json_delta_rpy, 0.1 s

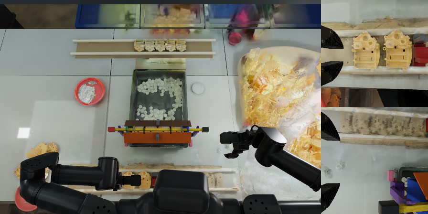R 288 -284 209, 0 26 -96, 100 0 0, 78. L 120 274 117, 0 1 -100, -100 0 0, 23. Camera 74 59 1389, 35 0 -94, 0 -100 0

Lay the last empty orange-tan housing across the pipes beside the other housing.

{"done": true}
